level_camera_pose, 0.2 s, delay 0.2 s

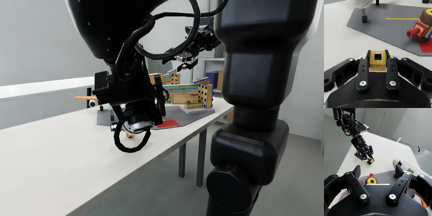R 34 53 763, -65 42 -63, -76 -32 57, 78. L -117 260 600, -28 50 82, 95 0 33, 32. Camera 296, 0 29 96, 100 0 0
R509513441435542437424468557078 L471565400472550582595500533032

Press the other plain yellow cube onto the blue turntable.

R508510439432535436427475564047 L471558401473552581594498533000
